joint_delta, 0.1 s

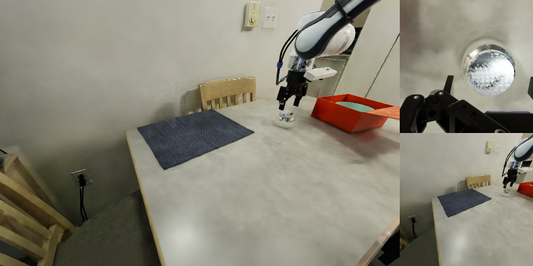R joints 2 37 -6 -99 4 136 -5, 661 -45 84, -2 -1 -100, 6 100 -1, 88. Camera 263 633 363, 75 -41 -52, -49 -87 -1

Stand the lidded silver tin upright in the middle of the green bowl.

R497534506492507550496500
